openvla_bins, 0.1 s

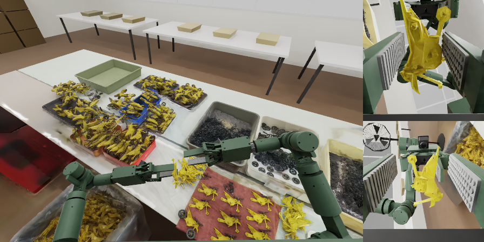R 27 137 578, -97 21 16, 26 63 73, 57. L -34 179 570, 97 -18 -15, -23 -61 -76, 40. Base. Camera 834, 1 -74 -67

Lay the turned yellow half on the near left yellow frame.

128 128 128 128 128 128 175 128 128 128 128 128 128 107 128 128 128
